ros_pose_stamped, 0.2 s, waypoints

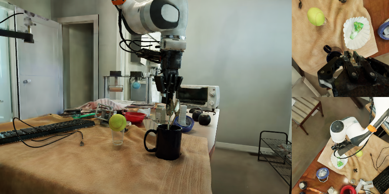R 651 30 178, 0 7 -100, 100 6 1, 27. Camera 168 -389 252, 67 74 -10, 74 -67 4
pose: {position: {x: 0.6513, y: 0.0304, z: 0.1778}, orientation: {x: -0.686, y: -0.727, z: -0.025, w: 0.022}}
gripper: {position: 0.0274}

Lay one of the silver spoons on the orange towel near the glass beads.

pose: {position: {x: 0.6548, y: 0.0249, z: 0.1661}, orientation: {x: -0.693, y: -0.720, z: -0.012, w: 0.009}}
gripper: {position: 0.0282}
